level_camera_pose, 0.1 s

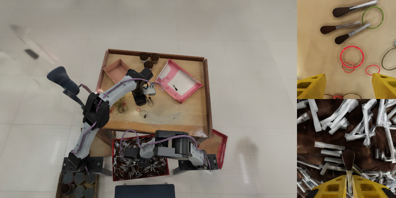R -4 1079 141, 2 100 -1, -1 1 100, 6. L -36 910 467, 5 100 5, 33 3 -94, 54. Camera 970, 2 89 46, 100 -2 0
R499770285502600499499501600006 L491727367505600505533503406054

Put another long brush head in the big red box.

R499770285502600499499501600000 L491728367505600505533503405053
